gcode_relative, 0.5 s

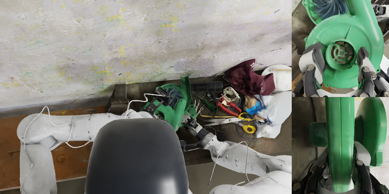R 404 -208 104, 74 67 -5, 5 1 100, 32. L 360 -92 266, 40 -37 -84, -70 -71 -2, 63. Camera 56 -31 1208, 39 -2 -92, -6 -100 -1

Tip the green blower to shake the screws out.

T1 G91 G1 X0.0 Y0.0 Z0.0 A0.0 B0.0 C0.0 S0.0
T2 G91 G1 X10.3 Y26.5 Z6.7 A-0.3 B-1.0 C1.5 S21.4
